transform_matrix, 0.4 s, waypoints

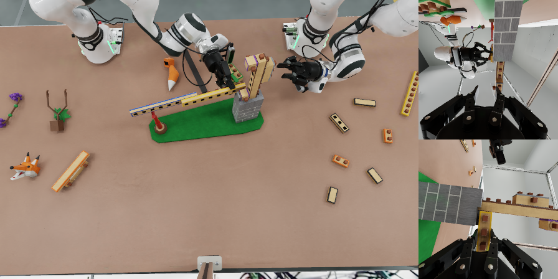R 351 108 203, 90 43 -2, -4 13 99, 33. L 288 311 224, 22 -90 37, 97 24 2, 47. Camera 867 30 1046, -34 -1 -94, 2 100 -2
right matrix: -0.433 -0.040 0.900 0.351 0.891 0.129 0.434 0.108 -0.133 0.991 -0.020 0.203; gripper: 0.033
left matrix: 0.105 0.970 0.219 0.288 -0.358 0.243 -0.902 0.311 -0.928 0.017 0.373 0.224; gripper: 0.047

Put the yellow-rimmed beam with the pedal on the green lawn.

right matrix: -0.435 -0.010 0.900 0.361 0.893 0.125 0.433 0.110 -0.117 0.992 -0.046 0.203; gripper: 0.000
left matrix: 0.106 0.970 0.219 0.288 -0.359 0.243 -0.901 0.311 -0.927 0.017 0.374 0.225
